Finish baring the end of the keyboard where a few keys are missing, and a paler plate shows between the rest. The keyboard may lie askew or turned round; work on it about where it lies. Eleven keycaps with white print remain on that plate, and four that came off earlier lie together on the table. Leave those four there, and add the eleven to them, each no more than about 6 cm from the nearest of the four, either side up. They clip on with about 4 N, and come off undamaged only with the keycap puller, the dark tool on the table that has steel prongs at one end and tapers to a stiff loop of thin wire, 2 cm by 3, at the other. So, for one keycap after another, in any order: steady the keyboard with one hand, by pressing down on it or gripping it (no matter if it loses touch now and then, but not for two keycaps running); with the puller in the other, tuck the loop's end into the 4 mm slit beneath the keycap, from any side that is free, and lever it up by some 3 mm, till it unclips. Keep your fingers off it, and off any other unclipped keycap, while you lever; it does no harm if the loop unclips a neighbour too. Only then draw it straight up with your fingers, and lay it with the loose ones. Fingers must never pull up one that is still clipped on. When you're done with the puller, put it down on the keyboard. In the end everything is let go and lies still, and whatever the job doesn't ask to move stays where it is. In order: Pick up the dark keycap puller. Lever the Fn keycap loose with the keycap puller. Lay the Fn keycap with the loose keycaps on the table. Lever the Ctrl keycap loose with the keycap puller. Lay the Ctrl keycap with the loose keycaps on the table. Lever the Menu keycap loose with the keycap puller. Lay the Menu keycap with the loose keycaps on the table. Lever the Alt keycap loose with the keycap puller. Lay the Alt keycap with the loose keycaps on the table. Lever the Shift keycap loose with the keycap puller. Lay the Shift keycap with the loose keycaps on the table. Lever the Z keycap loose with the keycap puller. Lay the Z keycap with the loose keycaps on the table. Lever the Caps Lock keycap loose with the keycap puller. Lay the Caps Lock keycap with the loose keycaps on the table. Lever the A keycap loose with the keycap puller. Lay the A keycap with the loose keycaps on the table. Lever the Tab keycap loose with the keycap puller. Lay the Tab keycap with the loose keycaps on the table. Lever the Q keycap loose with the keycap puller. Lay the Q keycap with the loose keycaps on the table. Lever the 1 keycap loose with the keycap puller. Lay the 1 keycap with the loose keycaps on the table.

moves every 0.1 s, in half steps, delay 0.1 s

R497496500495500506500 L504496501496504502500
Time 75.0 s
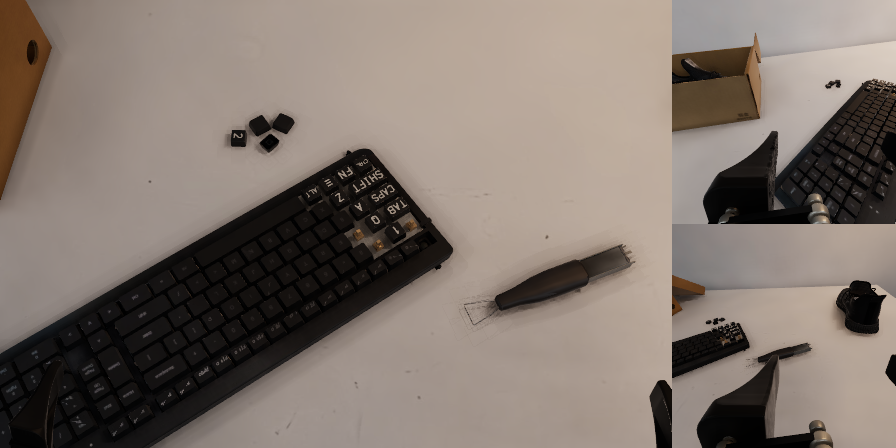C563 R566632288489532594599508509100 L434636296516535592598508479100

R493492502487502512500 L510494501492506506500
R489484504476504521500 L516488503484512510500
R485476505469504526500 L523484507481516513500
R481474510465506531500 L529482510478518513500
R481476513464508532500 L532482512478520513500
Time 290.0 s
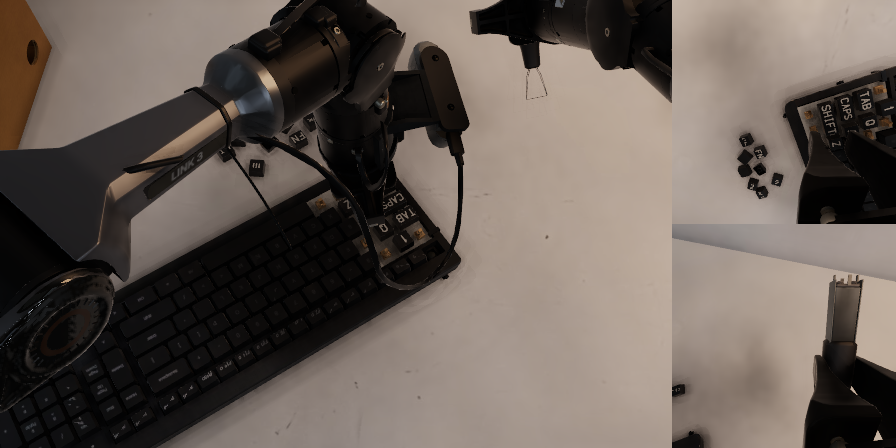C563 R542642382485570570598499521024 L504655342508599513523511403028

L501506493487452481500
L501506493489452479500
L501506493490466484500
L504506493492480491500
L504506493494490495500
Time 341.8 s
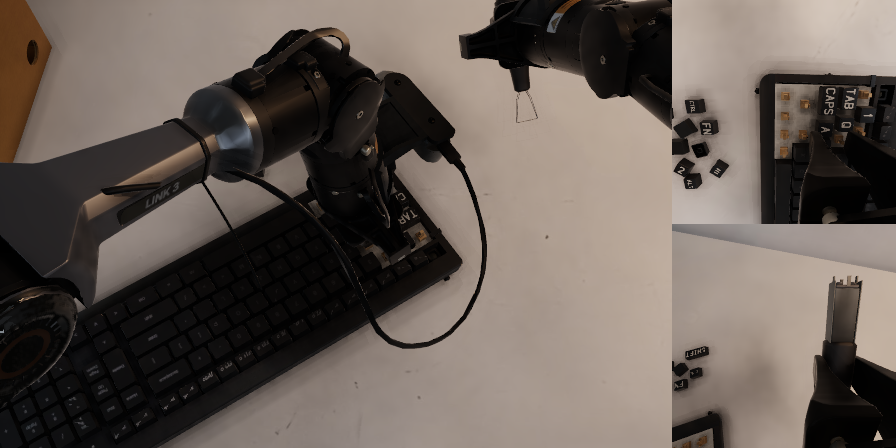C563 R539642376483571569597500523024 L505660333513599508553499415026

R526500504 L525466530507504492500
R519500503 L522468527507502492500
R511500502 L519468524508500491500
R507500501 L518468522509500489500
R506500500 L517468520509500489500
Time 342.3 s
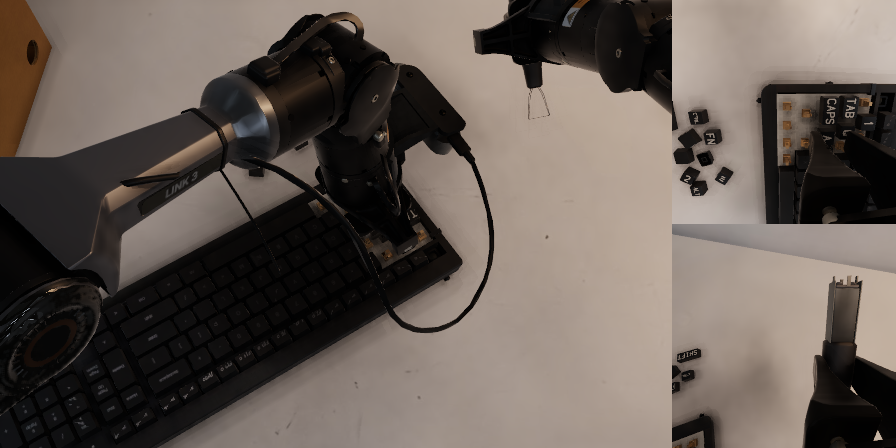C563 R541642377484570569598501522024 L506660335512599506551499414026

R506500500 L516468522509498489500
R506500500 L516468522509498489500
R506500500 L515470519508498491500
L514474515507500492500
L509480508505500494500
L506486502
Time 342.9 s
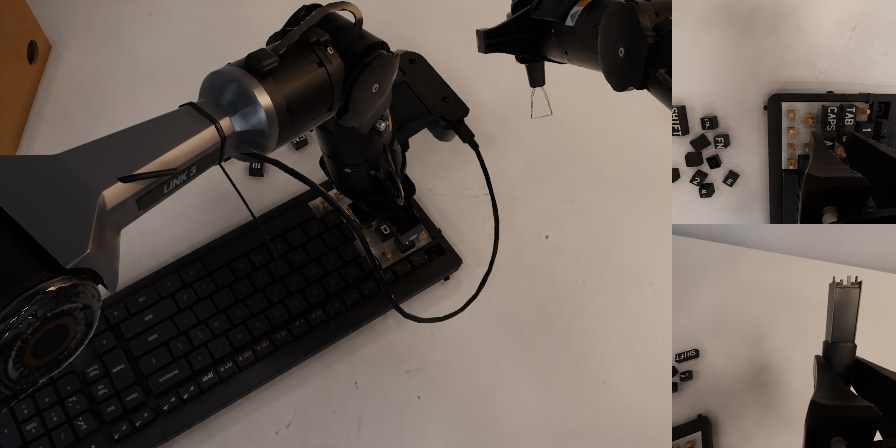C563 R542642377484570569598501522024 L507658337514599509552500414026

L502490501
L500492500
hold
hold
hold
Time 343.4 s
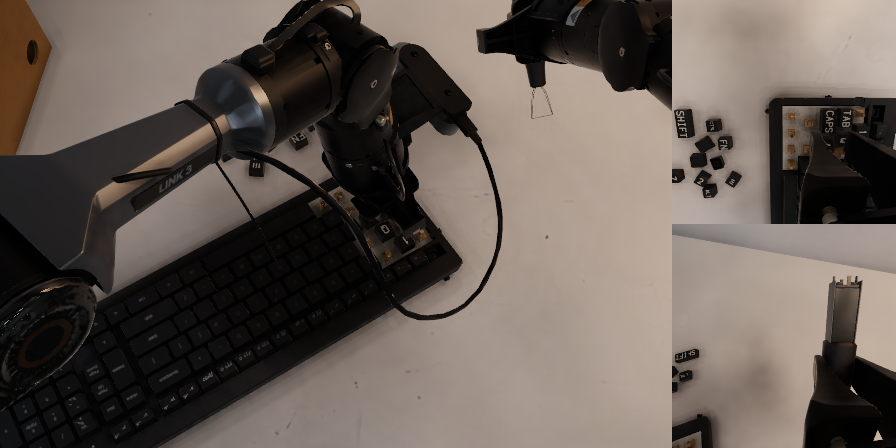C563 R542642377484570569598501522024 L508656338516598510552500414026

hold
L514508505
L526514513
L529514512500502500500
L517526502
L507532492493502505500
L504528493493500505500
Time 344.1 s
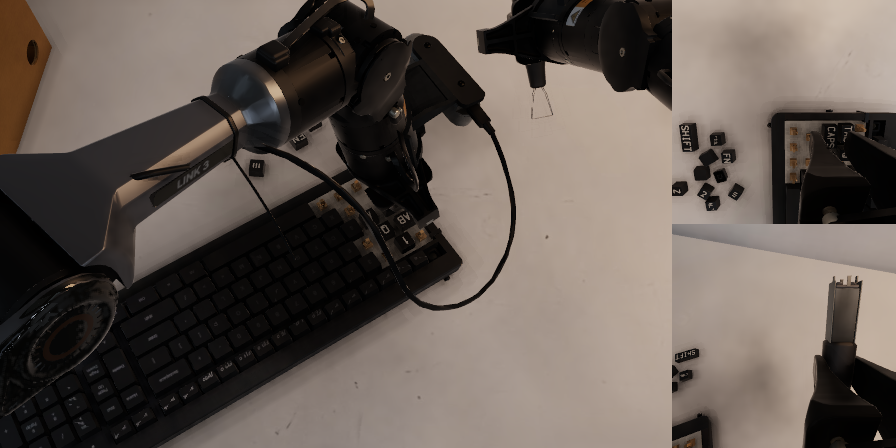C563 R542642377484571569598501522024 L511656340518598512551501414026

L504522493495500503500
L502516494
L502512494
L502512494
L502512494
L501510493497500503495
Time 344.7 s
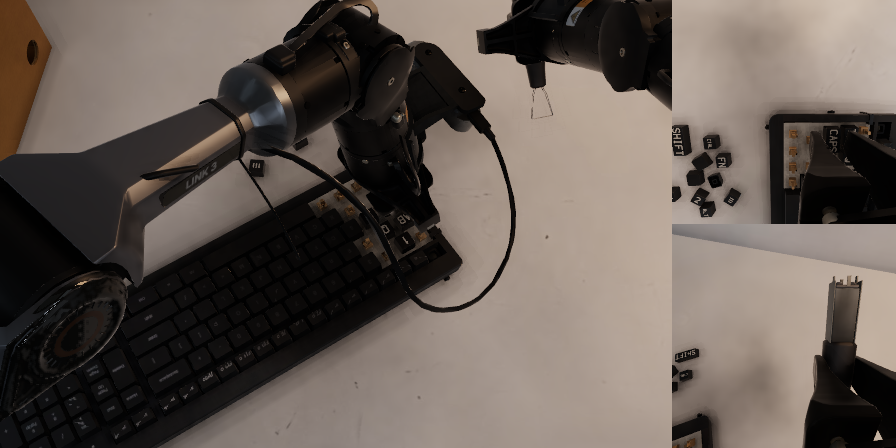C563 R542642377484571569598501522024 L511659340517598510551500414026

L501506496499500502495
L501504496499500502495
L500504500500500500495
L498502499500500500495
L497502500500500500495
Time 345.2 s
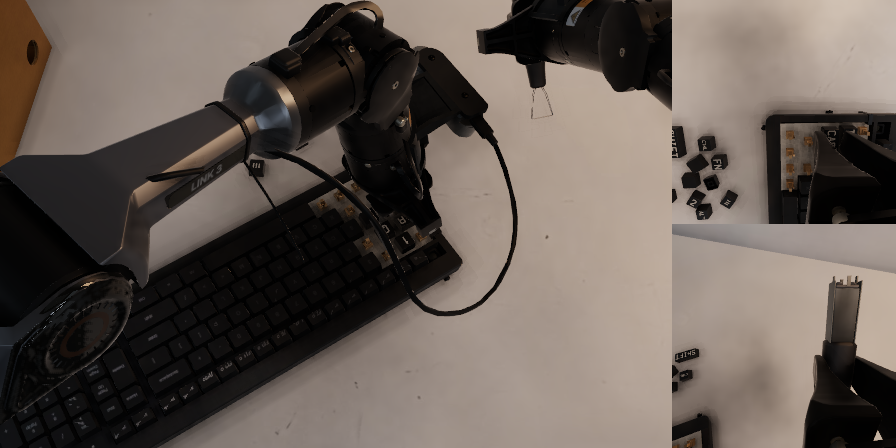C563 R542642377484571569598501522024 L512659339516598509551500414018

L499502502500500500495
L499502502500500500495
L499502502500500500495
L497502500500500500495
L499502502500500500495
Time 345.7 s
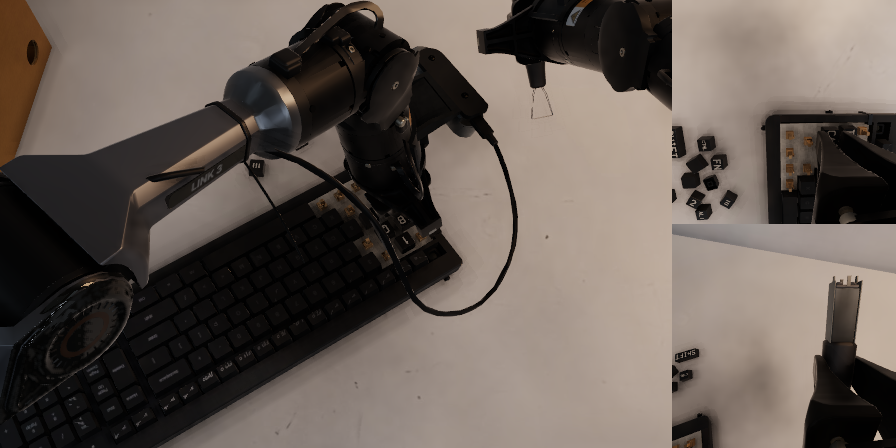C563 R542642377484571569598501522024 L512659339516598509551500414014

L499496502500500500508
L500490503501500498500
L502488504
L503486505
L503484505503500497500
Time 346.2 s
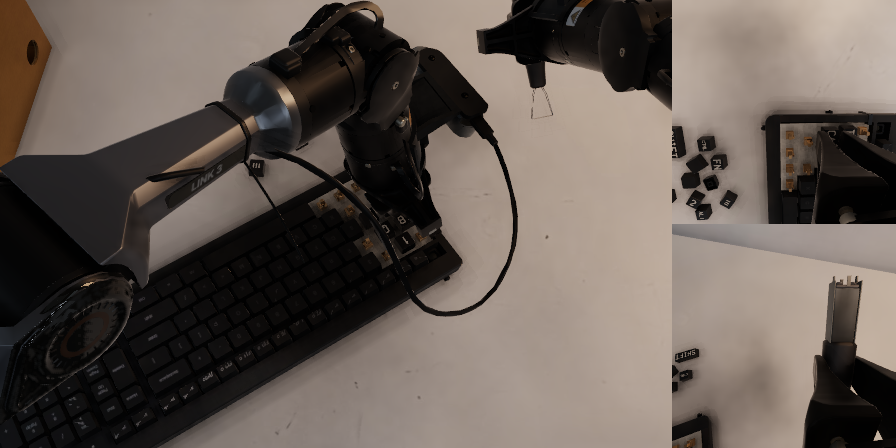C563 R542642377484571569598501522024 L512659339516598509551500414014

L503482505
L503482505
L503480505
L503478505
L503478505
L503476505
L503474505
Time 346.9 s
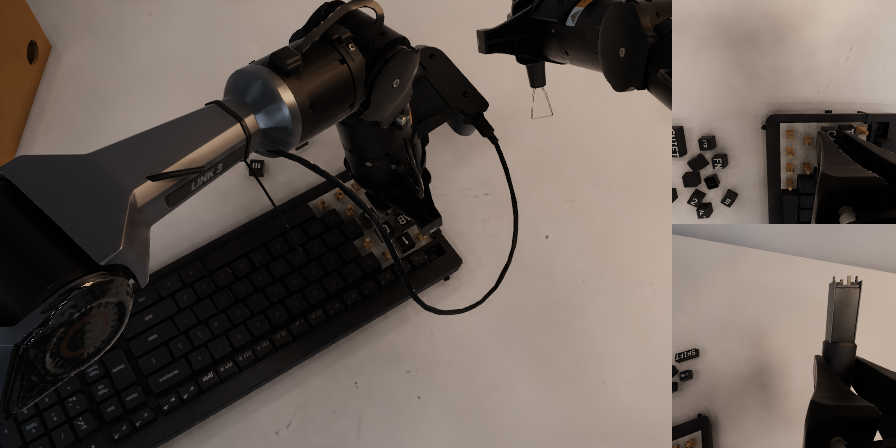C563 R542642377484571569598501522024 L512659339516598509551499414014

L503476505
L503478505
L503478505
L503478505505500497500
L503478505
L503480505
L503486505
